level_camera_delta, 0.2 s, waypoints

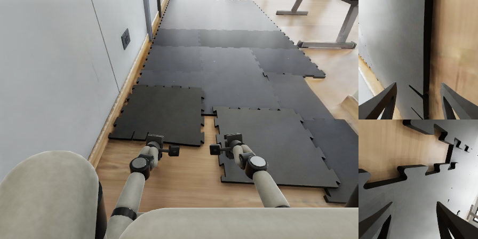R 224 668 505, -11 64 76, -11 -77 63, 52. L -98 669 501, 12 64 76, -11 77 -63, 50. Base. Camera 753, 0 71 70, 100 0 0

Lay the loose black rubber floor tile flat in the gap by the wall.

R500500500500500500501 L500500500500500500501 B505509501
